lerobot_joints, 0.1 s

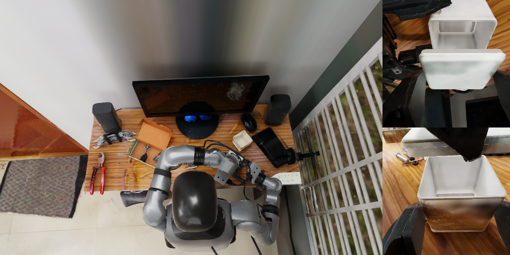R joints 10 -24 -16 3 19 -10 71, 210 -168 33, 57 78 -25, 80 -59 -2, 62. L joints -106 3 -83 10 29 -24 -68, 220 -152 101, 34 -26 -90, 60 80 0, 64. Camera -45 11 1092, 39 0 -92, -4 -100 -2
{"right_j1.pos": 10.4, "right_j2.pos": -23.8, "right_j3.pos": -15.9, "right_j4.pos": 2.6, "right_j5.pos": 18.9, "right_j6.pos": -9.7, "right_j7.pos": 70.6, "right_grip.pos": 78, "left_j1.pos": -106.1, "left_j2.pos": 3.4, "left_j3.pos": -83.2, "left_j4.pos": 10.0, "left_j5.pos": 29.0, "left_j6.pos": -23.9, "left_j7.pos": -67.8, "left_grip.pos": 80}

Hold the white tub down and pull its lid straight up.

{"right_j1.pos": 10.2, "right_j2.pos": -23.7, "right_j3.pos": -16.1, "right_j4.pos": 2.7, "right_j5.pos": 19.2, "right_j6.pos": -9.9, "right_j7.pos": 70.9, "right_grip.pos": 27, "left_j1.pos": -106.1, "left_j2.pos": 3.4, "left_j3.pos": -83.1, "left_j4.pos": 10.0, "left_j5.pos": 28.9, "left_j6.pos": -23.9, "left_j7.pos": -67.9, "left_grip.pos": 29}
